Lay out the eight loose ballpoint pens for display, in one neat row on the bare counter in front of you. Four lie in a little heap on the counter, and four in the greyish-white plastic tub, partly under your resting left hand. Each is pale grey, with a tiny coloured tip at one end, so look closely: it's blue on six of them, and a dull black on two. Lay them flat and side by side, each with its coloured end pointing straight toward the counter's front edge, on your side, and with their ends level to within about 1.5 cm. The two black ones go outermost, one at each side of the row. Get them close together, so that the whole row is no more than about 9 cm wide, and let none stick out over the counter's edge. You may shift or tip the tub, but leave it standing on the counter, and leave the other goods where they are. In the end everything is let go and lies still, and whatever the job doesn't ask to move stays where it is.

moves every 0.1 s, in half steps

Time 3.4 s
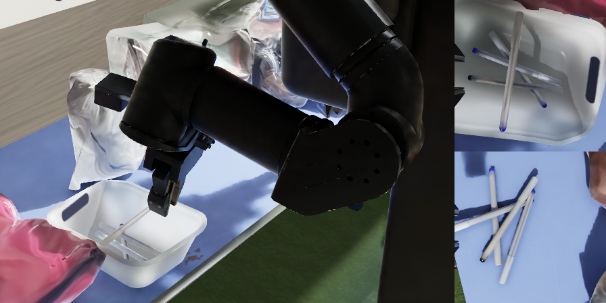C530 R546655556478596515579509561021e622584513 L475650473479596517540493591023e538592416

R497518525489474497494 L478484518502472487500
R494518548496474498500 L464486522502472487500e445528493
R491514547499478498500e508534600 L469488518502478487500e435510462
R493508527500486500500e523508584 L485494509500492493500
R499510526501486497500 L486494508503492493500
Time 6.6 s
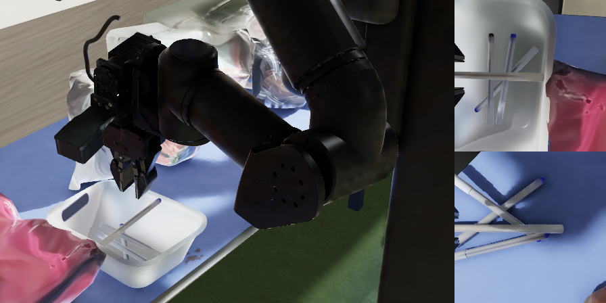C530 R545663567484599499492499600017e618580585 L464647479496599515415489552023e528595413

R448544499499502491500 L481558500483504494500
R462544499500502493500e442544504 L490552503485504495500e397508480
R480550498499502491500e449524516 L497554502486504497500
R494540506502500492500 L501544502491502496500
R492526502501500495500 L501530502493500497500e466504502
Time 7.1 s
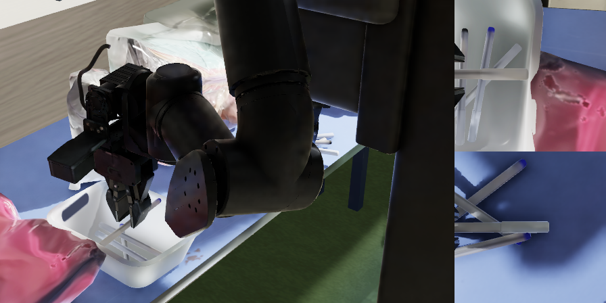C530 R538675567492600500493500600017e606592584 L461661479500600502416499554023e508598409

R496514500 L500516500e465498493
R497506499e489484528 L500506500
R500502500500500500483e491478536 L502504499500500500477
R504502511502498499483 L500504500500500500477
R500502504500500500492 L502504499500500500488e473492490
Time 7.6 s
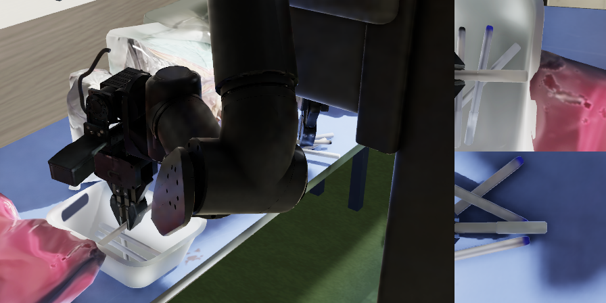C530 R537677567493600499493500600007e603589589 L461663479500600501416500554008e503598408

R499502503500500500493 L502502499500500500493e468490489
R499488498499500503493e501478525 L502486503505502501493
R501474497497500507493e506466534 L504472507511500503493
R499468503499498505493 L507468508509500504493
R499470498499498505493 L509470511508500502493e477484481
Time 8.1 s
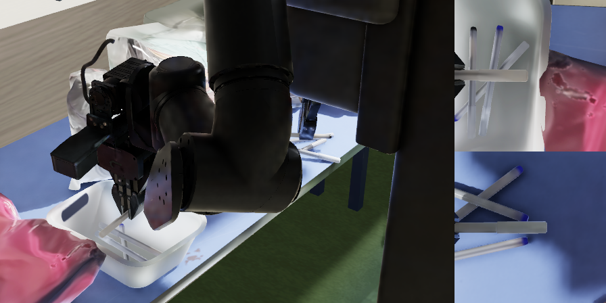C530 R537672566490599498493501600007e604585592 L462658481498600507416495554008e502595405

R499474494499500505493 L510474513508498502493e470486485
R500476493498500504493 L510478513507500503493
R499480494498500504493e504476519 L510482513
R500482496499500505493e505474520 L509486511504500500493
R502486499 L507488512e472492491
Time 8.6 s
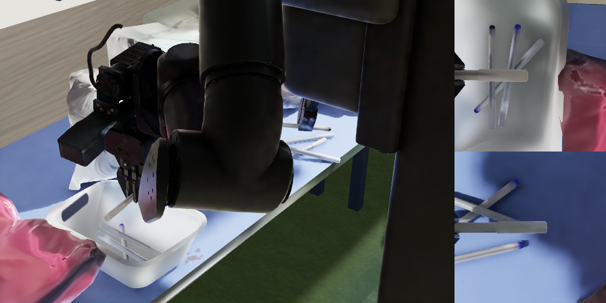C530 R536667565486599497493502600007e606581595 L464653484497599512416491554008e499594404

R500488496 L506490506503500501493e466490490
R500492496 L503494505
hold
hold
hold
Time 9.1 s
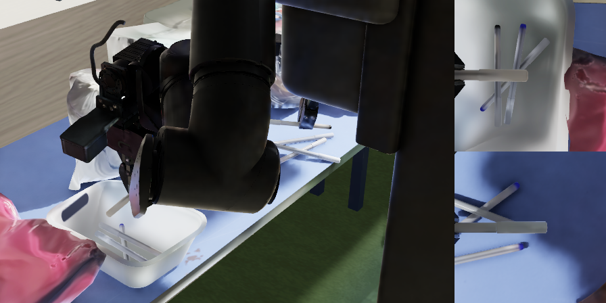C530 R537666564486599497493502600007e606581595 L464652485496599513416490554008e496593403

hold
hold
hold
hold
hold
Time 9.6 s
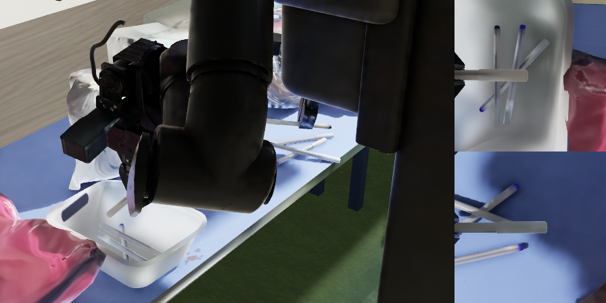C530 R536666564486599496493503600007e606581594 L464652485496599513416490554008e495593403

hold
R500500500493544500493
R500500500485588498493
R499516479488566488493
R489522451491530485493
R463514434489518490493
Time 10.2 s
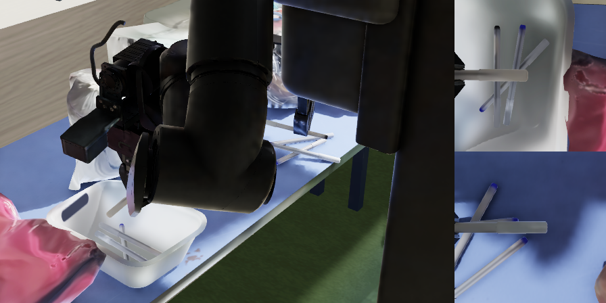C530 R533667558490599495538509592007e608587587 L464652485496599513416490554008e495593403

R453514444496518493493
R447516446500520493493
R447518443500520493493
R462512460499512498493
R466510459497510499493
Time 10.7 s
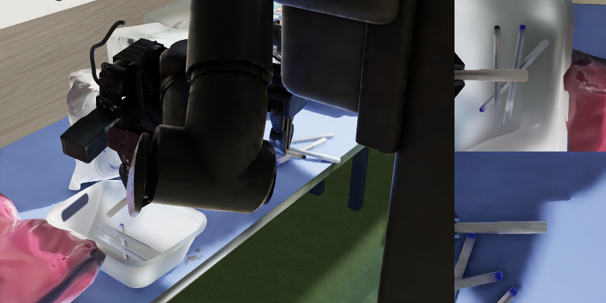C530 R523671547495600496552506585007e599600576 L464652485496599513416490554008e495593403

R461514454499514498493
R451514438497516499493
R468508458497510499493
R473520467496508500493e475512489
R473536470497510499493e469514488
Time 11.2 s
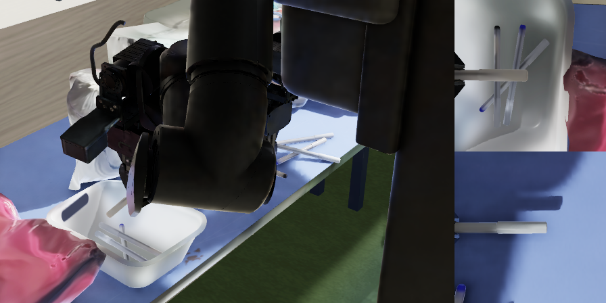C530 R514675536495600495561507579007e592606568 L464652485496599513416490554008e495593403

R481534476
R492526486
R496516498500500500514
R499506498500500500508
R499502498500500500505
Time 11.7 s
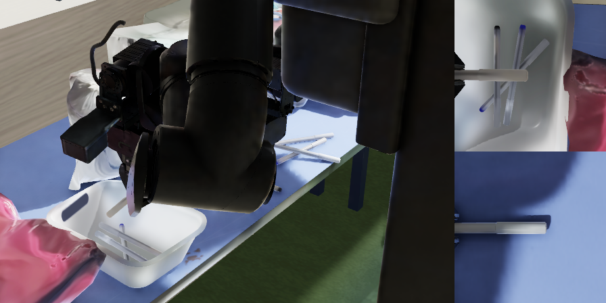C530 R512679534495600495562507578015e590607567 L464652485496599513416490554008e495593403

hold
R501474502499500503500
R504446502497500507500e520486525
R511434507493502520500e551470539
R519438512490500529500
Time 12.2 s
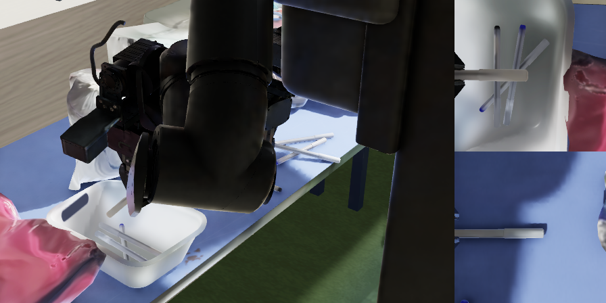C530 R512669534484598490561518577015e595604571 L464652485496599513416490554008e495593403

R521466508493500516500
R514492508
hold
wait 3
R517496520511488496507 L500500500499538505493
R531492540522476489507 L500500500499578510493
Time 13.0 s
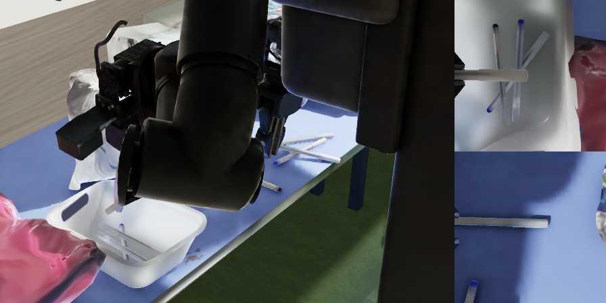C530 R516666537483598491558518579017e601600574 L465652486497599514423489563008e492591401

R533488550523470488505 L495500491497590514493
R531488551524470490500 L494500490495590515493
R532492553524468493500 L493500492492590514493
R533494550519468493500 L490500494493590516493
R530498550516470495500e495468550 L508502521498560508493
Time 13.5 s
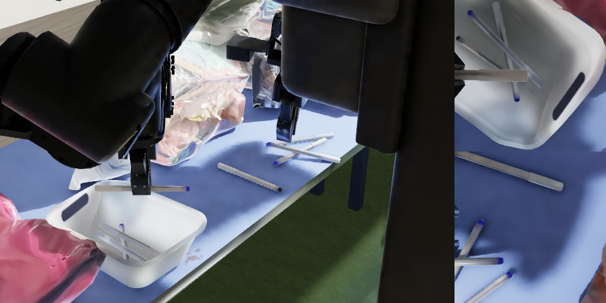C530 R527664550492599508532494595021e598595585 L466652486497599513503487599008e467573397

R523500542513472499500e497466546 L526504543497530499493
R519500535512478500500 L531504551501516497493
R517500529507480500500 L529510553502518499493
R518502531505478501500 L539518554501522497493
R518500531505480501500 L537520555501522497493
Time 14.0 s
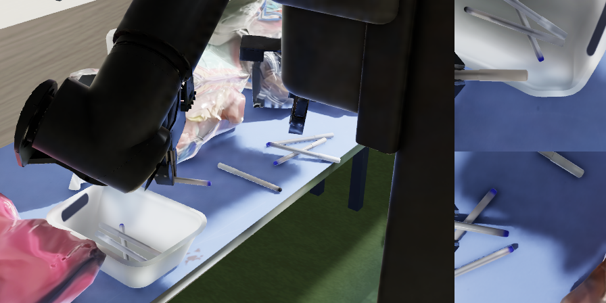C530 R531664558490599514513488598021e599589592 L474654496502599512521488597008e469586405

R519500528504480500500 L536528548499522498493
R518500526503480498500 L536540544500524500493e494538552
R515498526503482498500 L537540538500522500493e489530548
R513498525503482498500 L534538538498524501493
R514498524503482498500 L538540545497526499493
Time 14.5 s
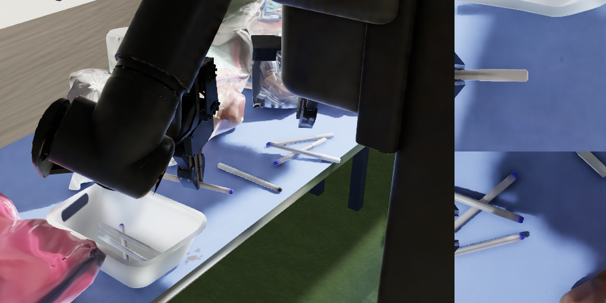C530 R536664564489598514496485599021e600583597 L484663507505599511541488590008e469596418

R512498521502484499500 L535538542498522501493
R511498519502486499500 L536534544498520504493
R512496521502486499500 L539534546495522503493
R510496517502486499500 L536528544495520503493e496524568
R511498519501486497500 L521532532497514502493e492514553
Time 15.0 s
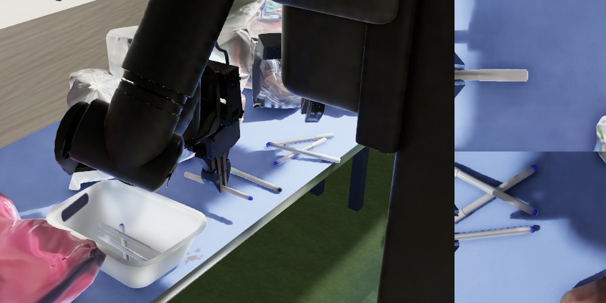C530 R539663569488598514483484597021e602578600 L494672518505600507558491581008e471604434

R512498516501486497500 L512540523498512504493
R510496517502488499500 L507536512498506504493
R507498512502490499500 L506524506
R505498509 L500514500500500500514
Re493488511 L498506501500500500508
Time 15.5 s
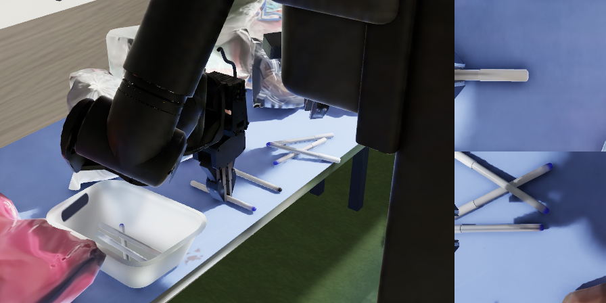C530 R541663572488598513474484595021e602575602 L496679521505600506562493578009e471606439

Re493490511 L497502499500500500505e484494505
R499500505 Le482494506
R498500504 L498484497
L503468498
L504464495504500500500
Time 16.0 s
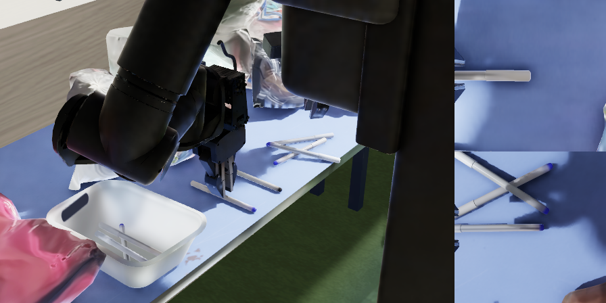C530 R541663572488598513474484595021e601574603 L496676521504600506562493578016e469605439

L502468492509500499500
L503474486509500499500
L504476488509500499500e482482474
L505486492e480486486
Re493492509 L502490492504500500500
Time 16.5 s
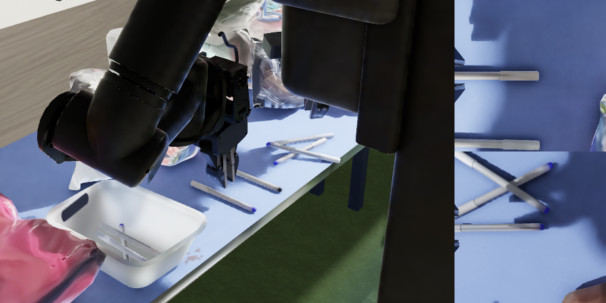C530 R541663572488598513474484595021e601574603 L497669519505599513562486577016e466602433

Re493492509 L504488491506500499500
R499500505 L504490488506500499500
L504492491506500499500
L504492491506500499500
L502494492
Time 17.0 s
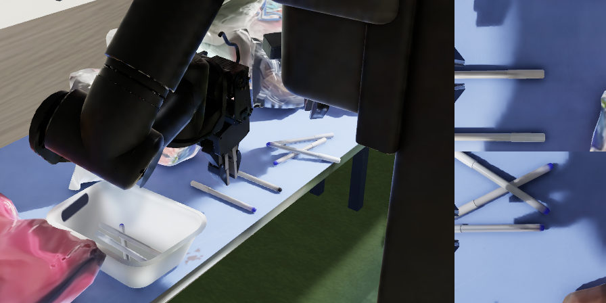C530 R541663572488598513473484595021e601573604 L498666517506598519562481576016e465599428

L502494492504498500500
L503494493
L503496493e490490494
Le488492500
hold
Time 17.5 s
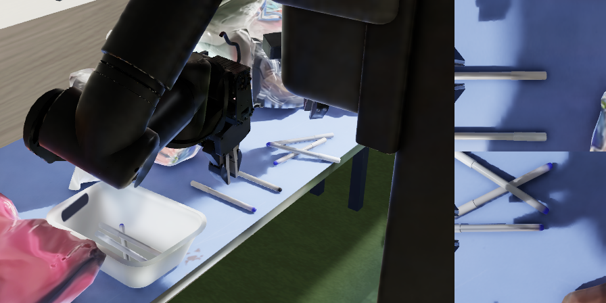C530 R541663572488598513474484595021e600573604 L498665516506598521561480576016e464598426

hold
hold
R483524503492500495500 L487492482
R467548508486500488500 L473484463497498502500
R458548511489500490500 L467484461
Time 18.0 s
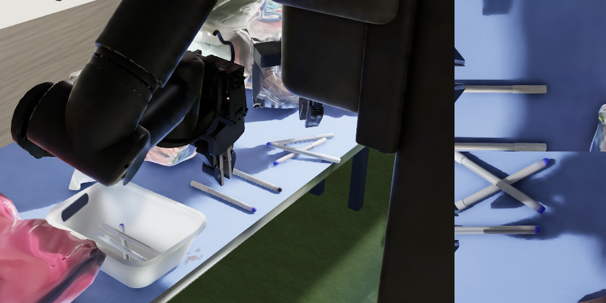C530 R539668572493599508473491596021e597576604 L496664512505598520561481577016e462595424

R471546506490500492500 L468482458494498501500
R488552500488500491500 L459478450493496504500
R497542499493500492500 L454476451492494507500
R497528499497500495500 L459478450492492507500
R498514497e485498506 L463480454495492508500
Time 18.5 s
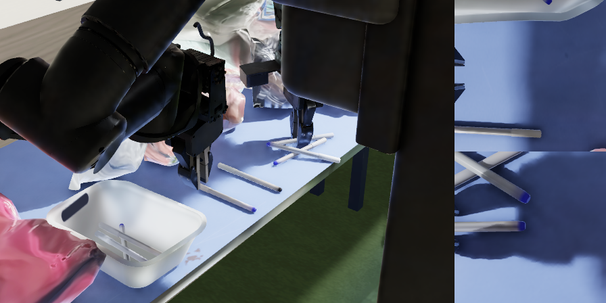C530 R536679573500600500473500596021e589582602 L485658500500599514558488581016e457584414

R497504499e489492509 L465482453494492510500
R498500504500500500478 L467488457493494509500
R498500501500500500478 L468496458495494508500
R502502499500500500489 L467502461494494506500
R500502500500500500493 L472506461493496504500
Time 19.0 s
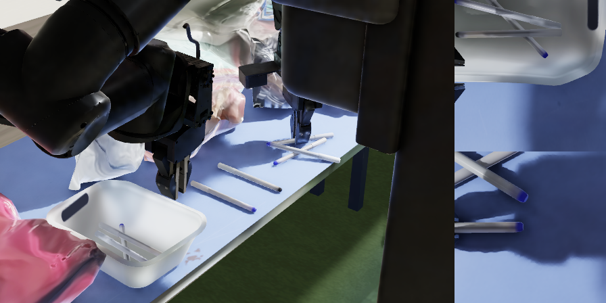C530 R536679573500600500473500596008e589580604 L477656489493599509554496584016e455575407

R501484497496500509493 L474510469
R502466496494500517493 L477512469495498503500
R511456496493498520493 L477512469495498503500
R512456493492498519493 L480512475497498502500
R517460490493500516493 L482514478
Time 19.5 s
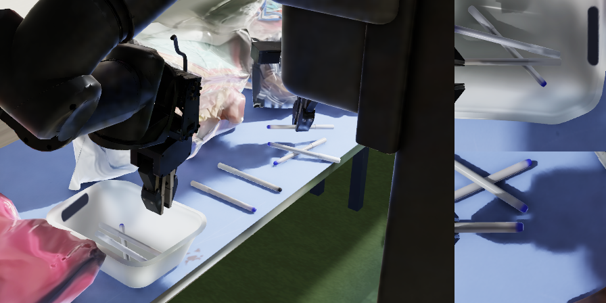C530 R535671572484599495473501596008e599570606 L472658483491599507553499585016e454569405

R516464488493500516493 L484512481496500500500
R518468487494500513493 L487510482
R516472488496500512493 L487508489
R513482490497500507493 L491506493
R513486490498500504493 L495502496
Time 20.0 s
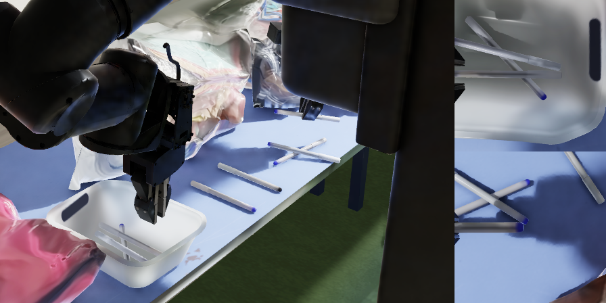C530 R538664570474596491473501596008e606560607 L470660480491600505553500585016e453568404

R507484489497498507493
R509486492496498505493
R509488492496500505493
R506488494
R509490492498500504493
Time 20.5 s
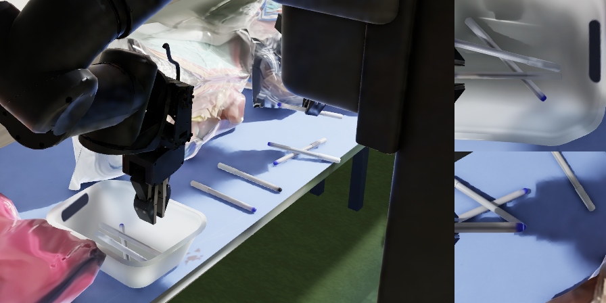C530 R539661569469594489473502596008e610555607 L469660480491599505553501585016e453567404

R503492493
R508494493
R505490492498500504493
R503494493
R507498496
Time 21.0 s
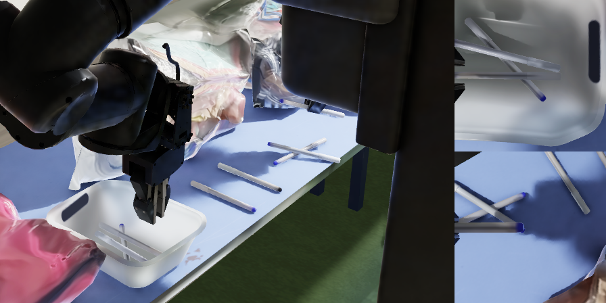C530 R540659568466593488473502596008e611552606 L469660480491599505553501585016e453568404

R501498495
R500498496
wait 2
R501500497509470504493 L488526507
R499500498520442507493 L474552515
R499498494519446508493 L474554518
R498498492521436508493 L484552512499500498500
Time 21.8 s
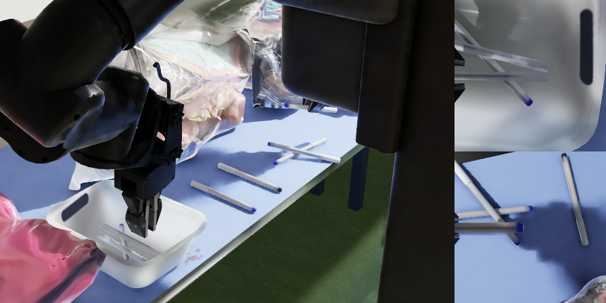C530 R539659569466593488440488579008e612552606 L465669482491600505553501585016e454573407

R504500495528420509493 L492554507
R508500493531410509493 L497542502
R511502491531406509493 L500528500
R516506495536402509493 L501514502
R516508500537402508493 L503506501
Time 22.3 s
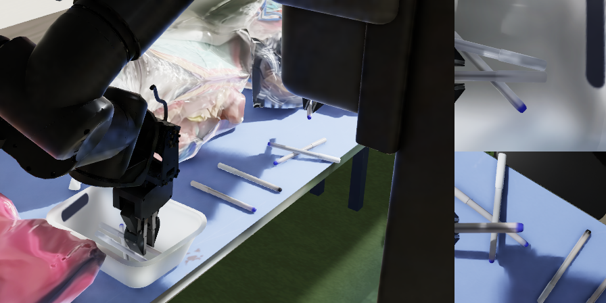C530 R538658567465593487407467516008e613551605 L464677483492600504553501585016e455578409

R515508502535406507493 L501502502502500499485
R508506509533414508493 L501502502502500499485
R483502491522444506493 L499502498499500498493
R458500469511472503493 L499502498499500498493
R445496451505478504493 L499502498500500500493
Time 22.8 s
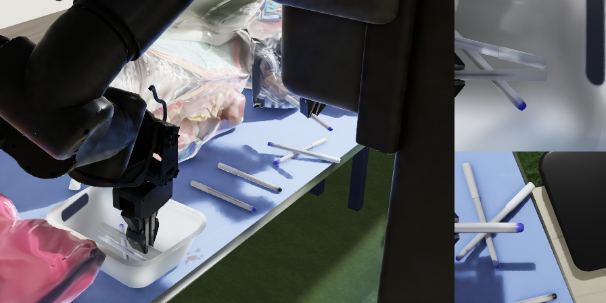C530 R536659563469594488421467449008e611555605 L464677483493600505553500585008e455578409

R445498447505480501493 L502490499
R443502448510482501493 L503478501501500497493
R440504443508482502493e467586480 L505470504
R463504462504488502493e483558482 L500480504
R469512460506492499493 L503480505501502497493
